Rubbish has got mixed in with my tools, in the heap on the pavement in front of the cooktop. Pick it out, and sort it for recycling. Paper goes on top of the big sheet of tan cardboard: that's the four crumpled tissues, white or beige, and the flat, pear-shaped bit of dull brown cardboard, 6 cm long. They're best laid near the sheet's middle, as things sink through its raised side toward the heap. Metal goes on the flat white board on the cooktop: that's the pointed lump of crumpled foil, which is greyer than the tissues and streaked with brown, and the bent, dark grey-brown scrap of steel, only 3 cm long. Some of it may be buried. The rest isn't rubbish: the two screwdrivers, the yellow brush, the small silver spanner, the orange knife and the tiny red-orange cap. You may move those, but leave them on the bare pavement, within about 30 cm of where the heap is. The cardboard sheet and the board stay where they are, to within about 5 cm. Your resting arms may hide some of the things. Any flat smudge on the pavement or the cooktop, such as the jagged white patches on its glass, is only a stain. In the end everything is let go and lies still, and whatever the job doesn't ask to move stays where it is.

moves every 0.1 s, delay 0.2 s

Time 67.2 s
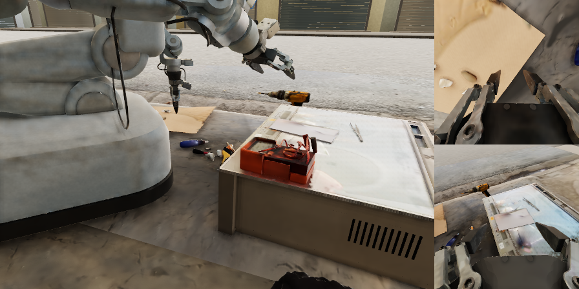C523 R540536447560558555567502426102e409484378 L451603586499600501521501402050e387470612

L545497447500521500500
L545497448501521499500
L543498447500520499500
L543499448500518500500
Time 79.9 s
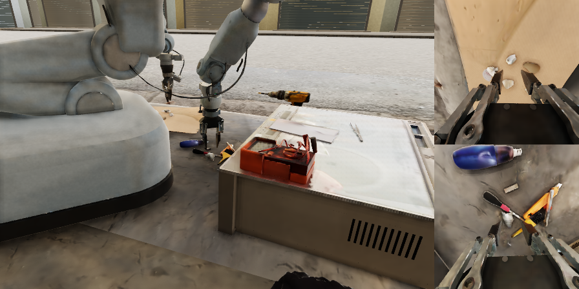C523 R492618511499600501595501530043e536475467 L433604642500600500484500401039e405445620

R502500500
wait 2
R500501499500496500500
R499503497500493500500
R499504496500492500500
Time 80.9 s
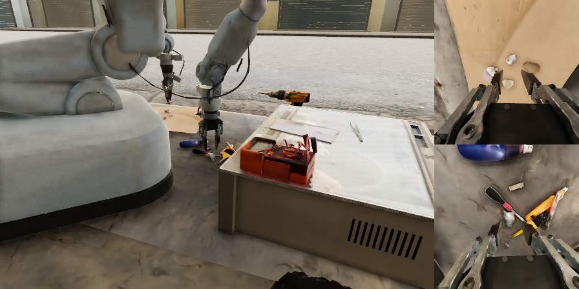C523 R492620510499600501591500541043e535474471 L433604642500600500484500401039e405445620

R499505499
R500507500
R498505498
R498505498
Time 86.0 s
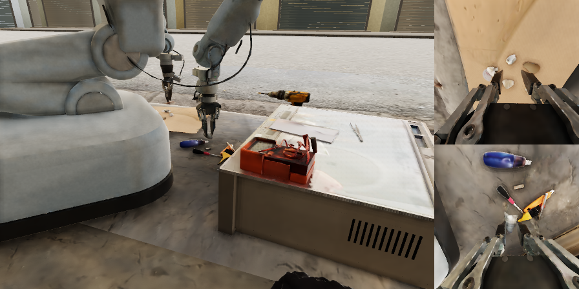C523 R490602507499600500589501546023e540459469 L434604642500600500484500401039e405445620

R516438495501510500500e510440482
R526436491502512499500
R540446482501515499500
R547457477501515500500e503446449
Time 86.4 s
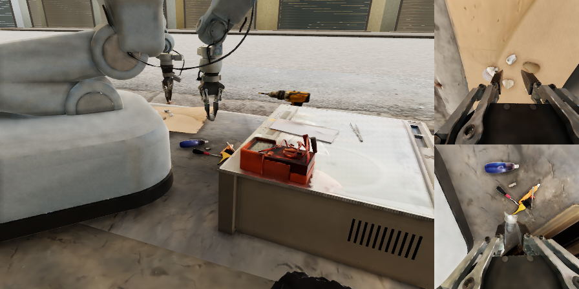C523 R494581504499600499594501533023e543443462 L434604642500600500484500401039e405445620

R556475471501517500500e499456449
R562487467500518499500
R564495465499518499500
R566498467500518499500
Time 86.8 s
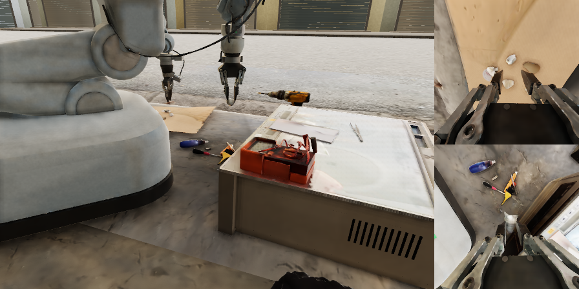C523 R513567494499600501599501511023e544424441 L434604642500600500484500401039e405445620

R566500466500518499500
R567500465500518499500e493486473
R567500466500516499500e493486482
R569499465500514499500
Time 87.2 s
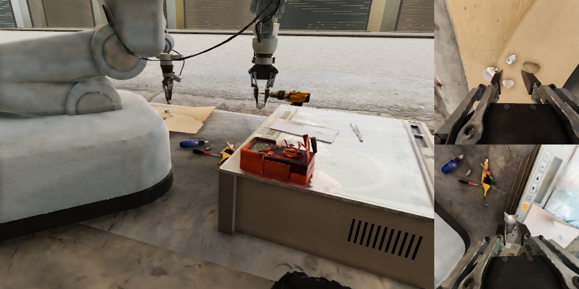C523 R536566480499600501599501487023e541420423 L434604642500600500484500401039e405445620

R566503466500512499500
R564506467500510499500
R549516475500506499500e504507511
R535525480499503499500e508511521
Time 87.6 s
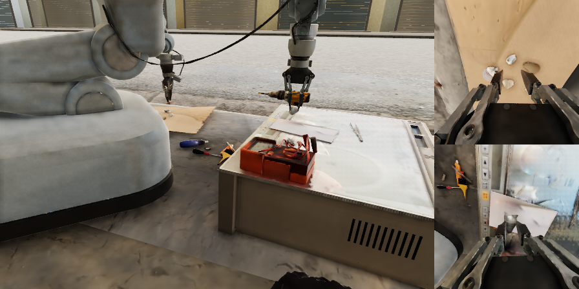C523 R560567466499600502595501470023e539418418 L434604642500600500484500401039e405445620

R516524488
R507520493
R500511498500500500522e503504512
R500505500500500500522e501500509
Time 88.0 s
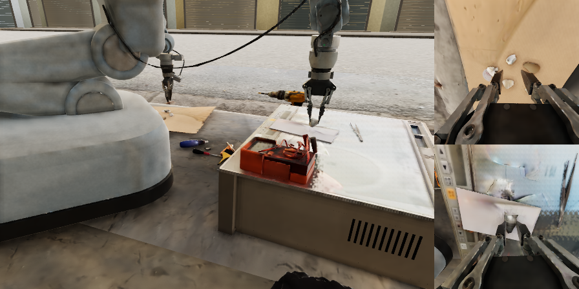C523 R572575459500600501594500467022e542421422 L434604642500600500484500401039e405445620

R501501498499500500517
R501500499500500500505
hold
hold
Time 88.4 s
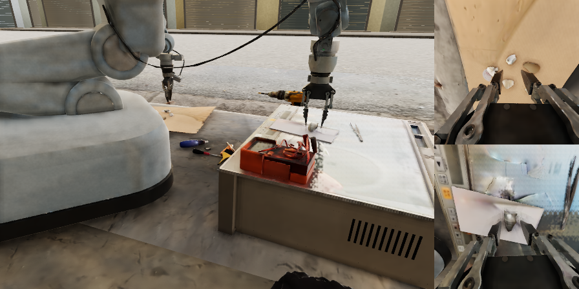C523 R572577459500600501594500467043e542422424 L434604642500600500484500401039e405445620

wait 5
R500491500
R499481500
R485476512500501500500
R469476523500502500500e492473515
R452485537500503500500e495478525
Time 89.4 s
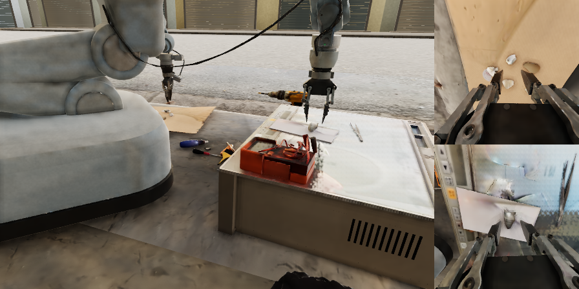C523 R571572460500600501594500466044e541419424 L434604642500600500484500401039e405445620

R446493540499504500500
R439499541500506501500
R439500543500506501500
R438500543500507501494e500502537
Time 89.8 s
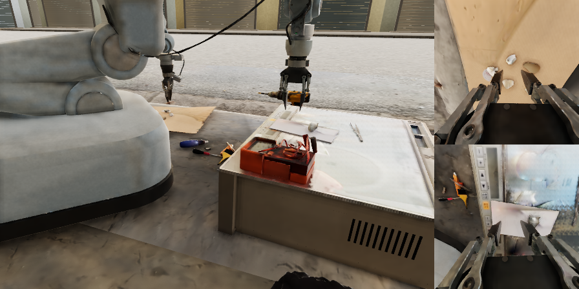C523 R555567474501600501591499458044e540413431 L434604642500600500484500401039e405445620

R439500543500508501494e500505539
R440501541500508501488
R440501542500508501488
R439501542500508501488e507533523
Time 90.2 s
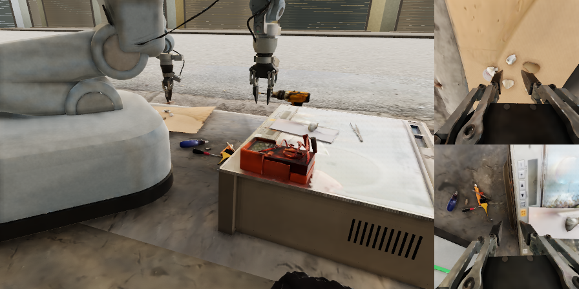C523 R533567493501600501584500446038e541415444 L434604642500600500484500401039e405445620

R440501542500509501493e509545517
R438510542501510502500
R441518543501509501500
R451535535500508501500e497573529
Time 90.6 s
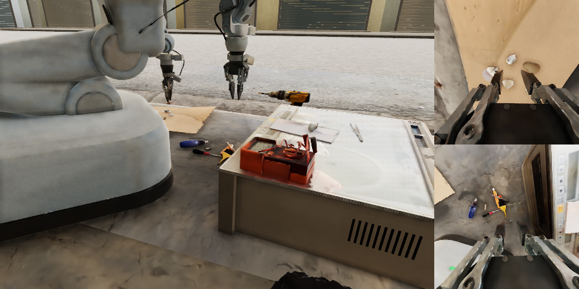C523 R512568510501600501575500434025e543428455 L434604642500600500484500401039e405445620

R459548530500508501500e496589517
R465561520499509502500
R473565516499507501500
R486567508499505500500e481577496
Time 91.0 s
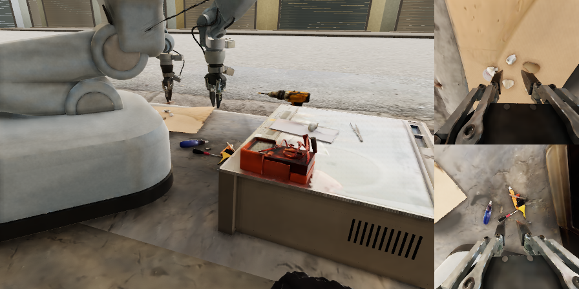C523 R495583525501600502567500426025e541454466 L434604642500600500484500401039e405445620

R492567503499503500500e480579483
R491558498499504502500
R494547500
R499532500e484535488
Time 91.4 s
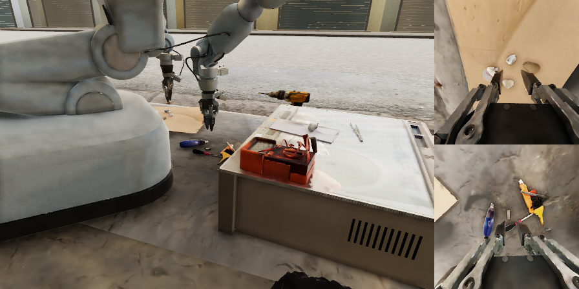C523 R490608529501600502563501422025e533480468 L434604642500600500484500401039e405445620

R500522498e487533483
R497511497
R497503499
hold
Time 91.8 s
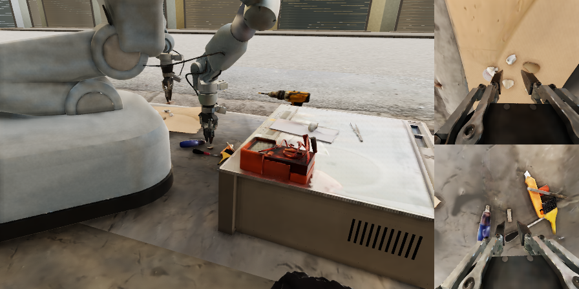C523 R489620529501600502562501422025e528493464 L434604642500600500484500401039e405445620

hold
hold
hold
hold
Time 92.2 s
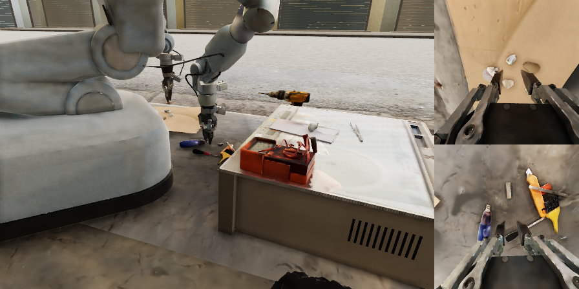C523 R489620529500600502562501421025e527494464 L434604642500600500484500401039e405445620

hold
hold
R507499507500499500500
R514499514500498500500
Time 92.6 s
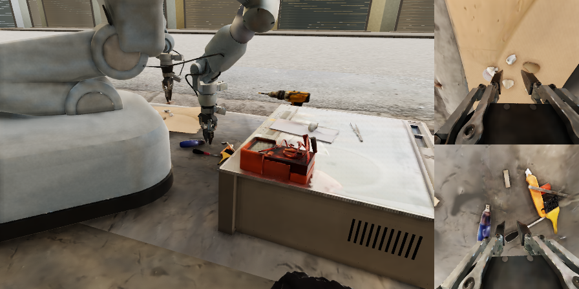C523 R489620529501600501562501421025e527494464 L434604642500600500484500401039e405445620

R527498528500495500500e495505504
R536497536500493500500e492507506
R534499533500496500500
R528500529501497499500
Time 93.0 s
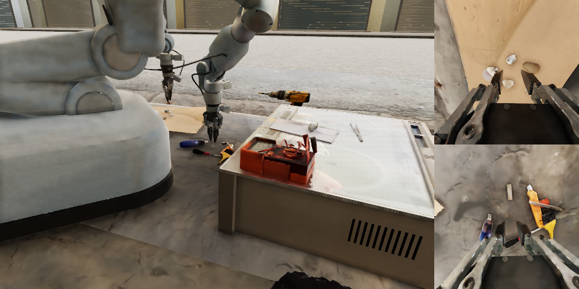C523 R496620535500600500567500426025e526494466 L434604642500600500484500401039e405445620

R519504518
R512507510e492509502
R504506503e493510498
R497503501
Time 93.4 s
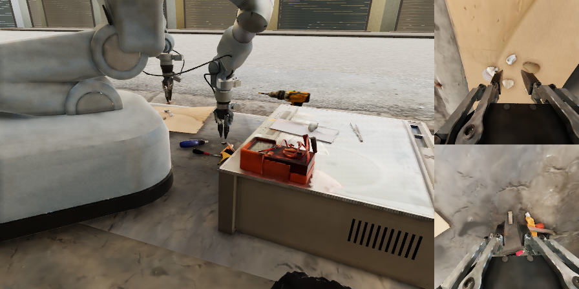C523 R506620544501600501570500429025e524494470 L434604642500600500484500401039e405445620

hold
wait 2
R500503501
R500505501
R499505501
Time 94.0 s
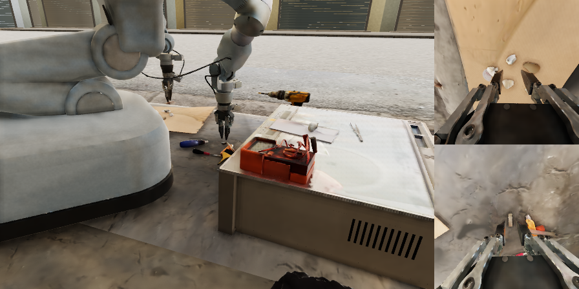C523 R506622544501600501570500429025e523497470 L434604642500600500484500401039e405445620

R499505501
R499506501
R498506500
R498504500
